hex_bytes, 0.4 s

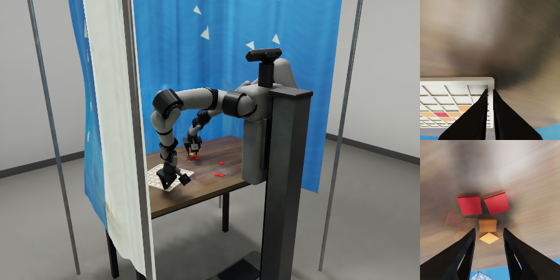R -102 696 1688, -3 98 19, -98 0 -19, 40. L -204 702 1296, -22 97 13, -50 0 -87, 7. Camera 719, 0 34 94, 100 0 0

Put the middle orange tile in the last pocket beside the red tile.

7FB80080D8008008008E3800800800800800800F9D
